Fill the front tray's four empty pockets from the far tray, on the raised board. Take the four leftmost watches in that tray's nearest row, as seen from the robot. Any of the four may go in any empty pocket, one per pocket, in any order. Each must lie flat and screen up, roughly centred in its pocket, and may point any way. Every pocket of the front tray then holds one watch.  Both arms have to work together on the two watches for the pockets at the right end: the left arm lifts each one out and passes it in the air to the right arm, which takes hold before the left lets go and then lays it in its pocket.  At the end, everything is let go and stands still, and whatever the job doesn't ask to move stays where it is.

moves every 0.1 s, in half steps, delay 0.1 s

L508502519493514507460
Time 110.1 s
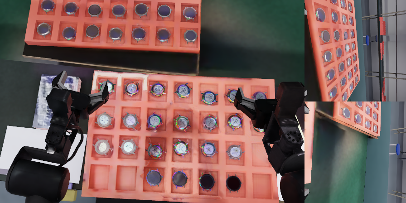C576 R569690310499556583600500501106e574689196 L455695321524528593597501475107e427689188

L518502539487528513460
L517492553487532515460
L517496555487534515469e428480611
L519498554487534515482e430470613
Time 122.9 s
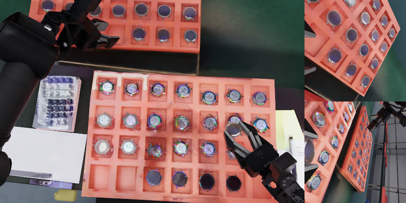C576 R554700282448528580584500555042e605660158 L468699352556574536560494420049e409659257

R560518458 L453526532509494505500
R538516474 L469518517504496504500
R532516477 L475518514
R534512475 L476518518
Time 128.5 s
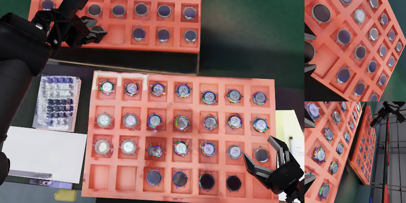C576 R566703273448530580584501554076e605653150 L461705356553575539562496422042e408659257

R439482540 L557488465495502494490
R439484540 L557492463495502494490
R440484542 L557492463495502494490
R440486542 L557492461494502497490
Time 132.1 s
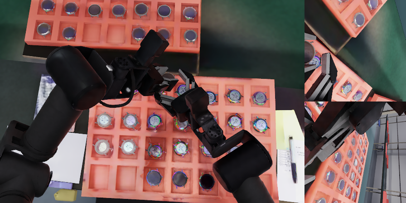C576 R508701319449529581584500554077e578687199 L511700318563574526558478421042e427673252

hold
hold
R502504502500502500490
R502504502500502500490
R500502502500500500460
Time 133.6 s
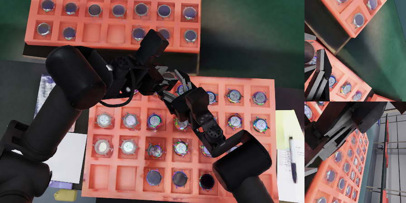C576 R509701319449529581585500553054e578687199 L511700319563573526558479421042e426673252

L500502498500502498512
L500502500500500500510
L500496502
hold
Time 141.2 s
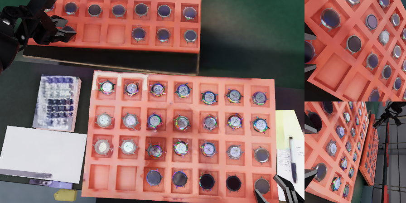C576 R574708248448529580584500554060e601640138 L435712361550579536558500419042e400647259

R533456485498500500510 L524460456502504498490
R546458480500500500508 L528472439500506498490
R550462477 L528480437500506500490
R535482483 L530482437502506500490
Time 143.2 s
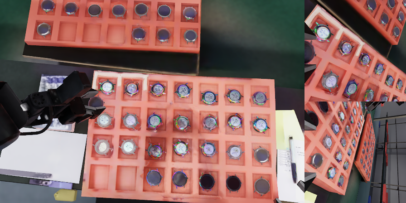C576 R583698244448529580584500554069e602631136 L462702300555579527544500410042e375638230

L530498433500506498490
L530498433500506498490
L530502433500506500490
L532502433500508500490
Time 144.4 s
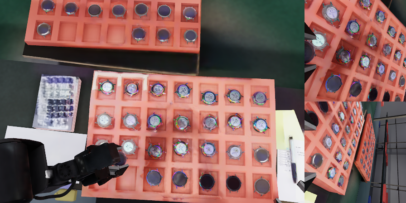C576 R583698244448529580584500554069e602631136 L478705263557579523536500407042e373637224

L520506456e505526491
L514502475e505520493
L510502483
L511504485
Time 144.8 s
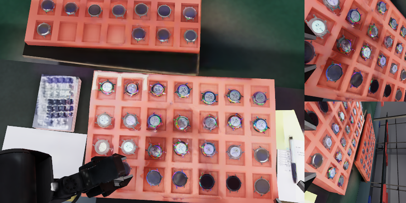C576 R583698244448529580584500554069e602631136 L481706256557579522536500407042e374641223

L510506479
L508504483
L507502485
L509502487
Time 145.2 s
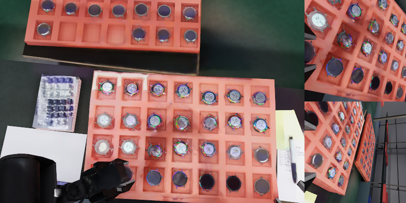C576 R583698244448529580584500554069e602631136 L483708253557579522536500407042e374643223

L507504487
L507502487
L505500493
L504498498
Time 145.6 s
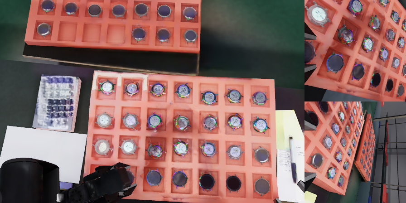C576 R583698244448529580584500554069e602631136 L484709251557579522536500407042e375644222

hold
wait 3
L494506503
L490512505
L490514501
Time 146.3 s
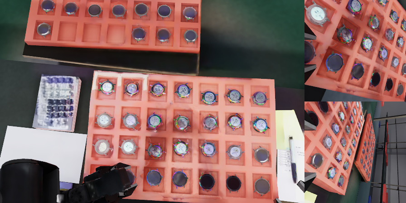C576 R583698244448529580584500554069e602631136 L484709251558578523536501407042e375644222

L496512500
L498514500
L500516500
L502516500
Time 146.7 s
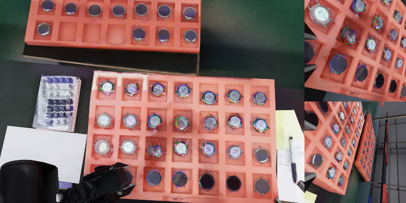C576 R583698244448529580584500554069e602631136 L482712251557579523536501407042e374644221

L502516498
L502510500
L500504498498502500514
L500500500498502500507
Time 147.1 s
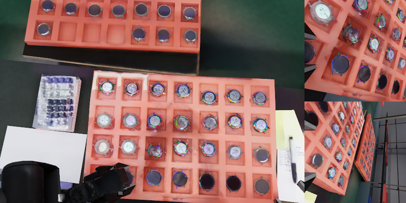C576 R583698244448529580584500554069e602631136 L483714251558579522536500407043e375645221

hold
hold
hold
hold
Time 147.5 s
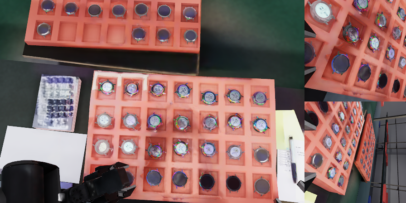C576 R583698244448529580584500554069e602631136 L483714251558579521535500406049e375645221

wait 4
L500490500
L500478500
L500468502
L500466502
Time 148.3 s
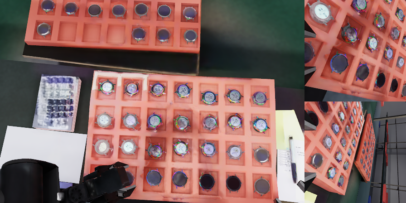C576 R583698244448529580584500554069e602631136 L483711251558579521535499406049e374644222

L486472527502498500500
L471476551502496500500
L460482568504494500500
L460486568504494500500
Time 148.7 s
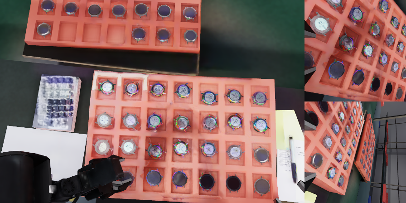C576 R583698244448529580584500554069e602631136 L479706256558579522536499407049e373638222

L460492568502494502500
L460492566500494502500
L462492568502494500500
L460492568502494500500
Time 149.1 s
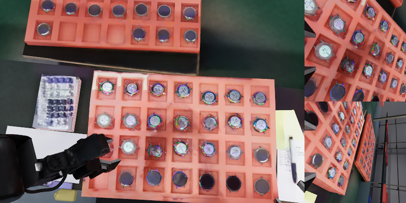C576 R583698244448529580584500554069e602631136 L472704269557579524540499408049e371631222

L460494566502494502500
L460494568502494502500
L462496568502494500500
L462496568502494500500
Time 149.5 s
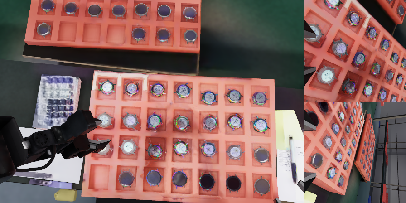C576 R583698244448529580584500554069e602631136 L464704282556579526543499410049e371629223

L462496568502494500500
L462496568502494502500
L460498566502494502500
L462498566
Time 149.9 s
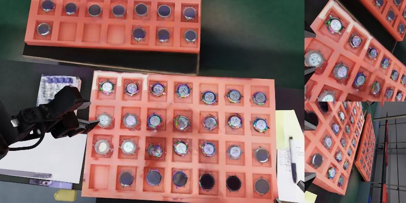C576 R583698244448529580584500554069e602631136 L457703294555579528546499411049e371631224

L462498566502494500500
L462498568502494500500
L462498566500494500500
L462500566500494500500
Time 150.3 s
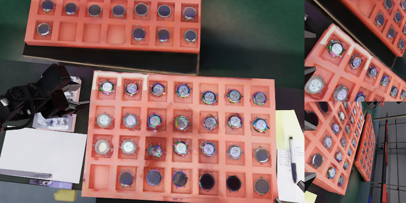C576 R583698244448529580584500554069e602631136 L449703307554579530549499413049e373634227

L462500566502494500500
L462502566502494500500
L462502564500494500500
L462502564500494500500
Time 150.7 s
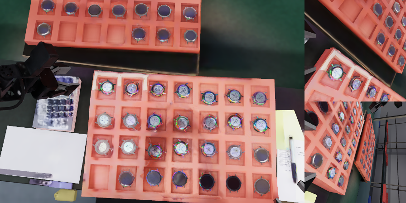C576 R583698244448529580584500554069e602631136 L441703320553579532552499415049e376639231

L462502566500494502500
L464504564502494502500e525530528
L464504564e527528530
L462506564500494498500
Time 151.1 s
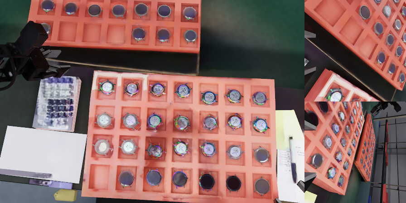C576 R583698244448529580584500554069e602631136 L434704333551579534555500416049e380644237

L462504566500494500500
L464504566500494500500
L464506564
L464508564
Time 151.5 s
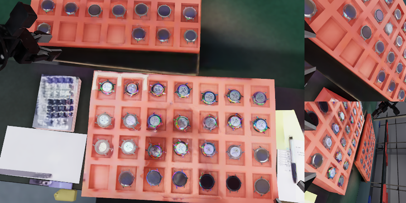C576 R583698244448529580584500554069e602631136 L426705345551579535558499418049e386647244

L477506538
L481506534
L477508536
L477508538
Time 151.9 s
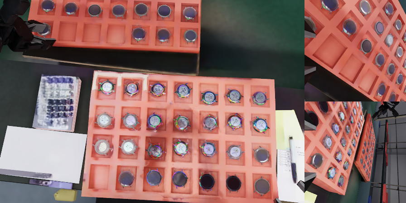C576 R583698244448529580584500554069e602631136 L421706354551579535558499418049e392648251

L486504523
L488506519
L488508519
L490508519
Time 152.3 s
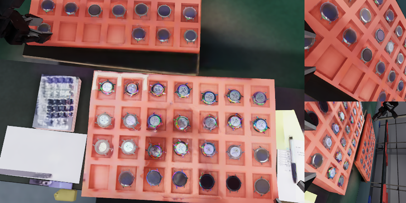C576 R583698244448529580584500554069e602631136 L418708359551579535558499419049e397647256

L491506515
L491506513
L491506511
L491506511
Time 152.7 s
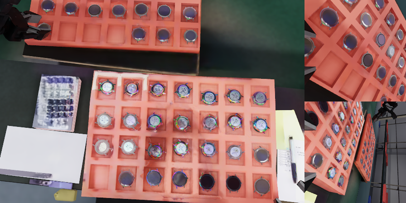C576 R583698244448529580584500554069e602631136 L417709362551579535558499419049e401647260

L493506513
L497504508
hold
hold
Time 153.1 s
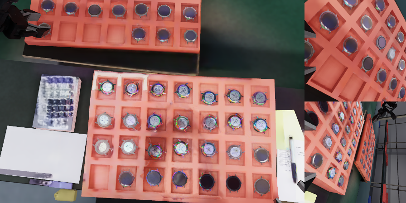C576 R583698244448529580584500554069e602631136 L416710364551579536558499419049e405646263

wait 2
L498508500
L498516502
L500518502
L500514502
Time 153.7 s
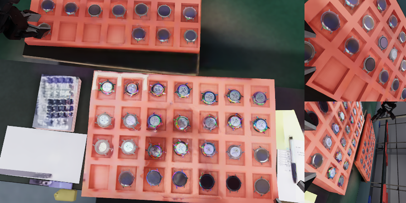C576 R583698244448529580584500554069e602631136 L415712364550579536558500419049e406646264

L500514500
L500514500e506504501
L500516500
L500508500500498500479e502504500
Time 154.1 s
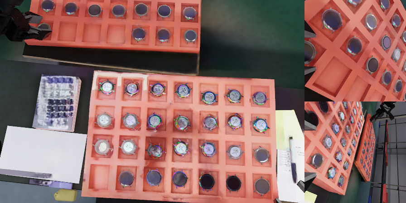C576 R583698244448529580584500554069e602631136 L415714364550579536558500419049e409646265

L500502500500498500479e493504495
L498502498500500500486
L500504498500500500487
L500502500500500500487
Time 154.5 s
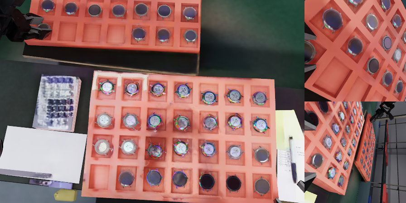C576 R583698244448529580584500554069e602631136 L415715364550579536558500419042e410646266

hold
hold
hold
hold
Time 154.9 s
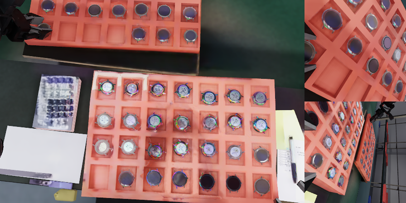C576 R583698244448529580584500554069e602631136 L415715365550579536558500419042e409646265

hold
L500490496
L501480494
L502464498
L504456502
L514460477502502500490
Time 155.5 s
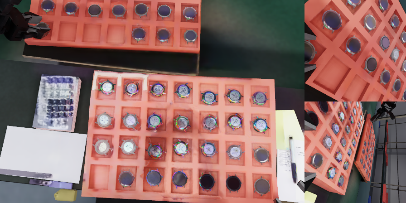C576 R583698244448529580584500554069e602631136 L415711364549579536559500419042e404646262

L524468452502504500490
L528482433500508500490
L532486433500508498490
L530488433500506500490
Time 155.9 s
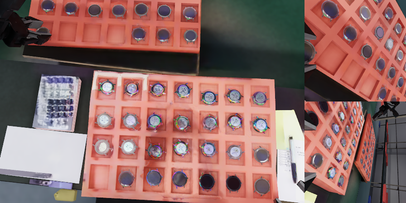C576 R583698244448529580584500554069e602631136 L419705354551579535557500418042e392647252

L530490433500506500490
L532492433500508500490
L530494431500508500490
L530494431500506500490
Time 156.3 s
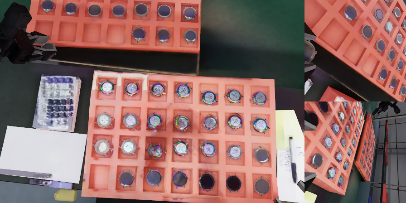C576 R583698244448529580584500554069e602631136 L425704341552579533553500415042e384645241

L530494431500506500490
L530494431500506500490
L528496431500506500490
L528498431500506500490e476478460
